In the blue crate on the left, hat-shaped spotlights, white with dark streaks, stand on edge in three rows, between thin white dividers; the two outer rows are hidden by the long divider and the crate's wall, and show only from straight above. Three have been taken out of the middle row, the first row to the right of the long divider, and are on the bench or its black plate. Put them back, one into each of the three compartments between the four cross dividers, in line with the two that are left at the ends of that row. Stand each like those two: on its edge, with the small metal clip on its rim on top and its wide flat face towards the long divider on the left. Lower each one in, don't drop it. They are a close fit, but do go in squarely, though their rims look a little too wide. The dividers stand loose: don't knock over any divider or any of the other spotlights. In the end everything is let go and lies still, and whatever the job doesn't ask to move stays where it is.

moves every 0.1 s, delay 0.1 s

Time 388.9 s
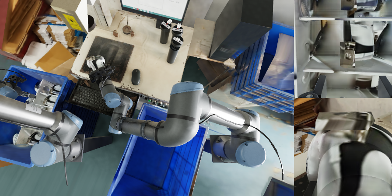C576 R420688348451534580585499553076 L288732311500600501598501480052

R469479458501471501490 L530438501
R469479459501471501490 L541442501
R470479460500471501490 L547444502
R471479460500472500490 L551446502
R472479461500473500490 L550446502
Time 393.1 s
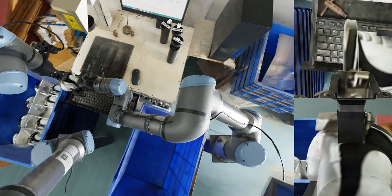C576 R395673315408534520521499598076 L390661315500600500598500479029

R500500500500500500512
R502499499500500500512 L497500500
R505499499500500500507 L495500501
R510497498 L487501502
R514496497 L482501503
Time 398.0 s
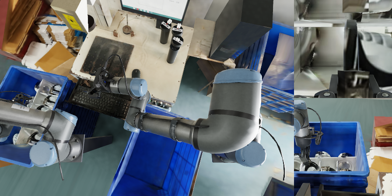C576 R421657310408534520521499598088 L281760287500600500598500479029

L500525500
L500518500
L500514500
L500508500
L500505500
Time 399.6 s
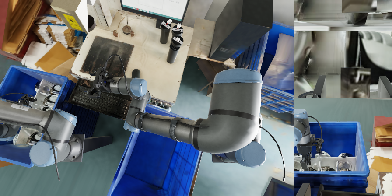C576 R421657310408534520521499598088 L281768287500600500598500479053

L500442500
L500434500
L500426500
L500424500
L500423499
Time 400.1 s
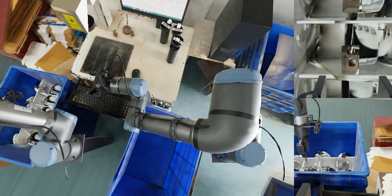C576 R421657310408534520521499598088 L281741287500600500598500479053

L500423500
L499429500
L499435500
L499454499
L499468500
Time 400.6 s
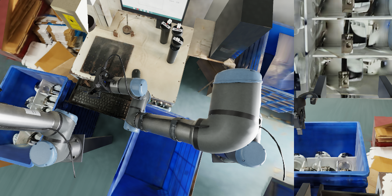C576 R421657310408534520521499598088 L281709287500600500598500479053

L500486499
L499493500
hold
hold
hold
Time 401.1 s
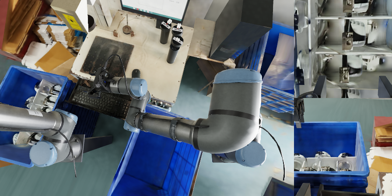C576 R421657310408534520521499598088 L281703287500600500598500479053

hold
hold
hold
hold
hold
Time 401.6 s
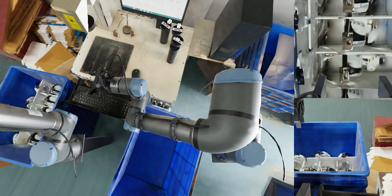C576 R421657310408534520521499598088 L281703287500600500598500479053

hold
hold
hold
hold
hold
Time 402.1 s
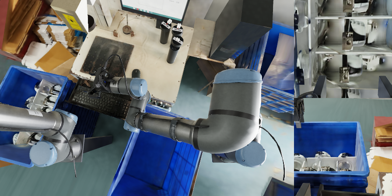C576 R421657310408534520521499598088 L281703287500600500598500479053

done
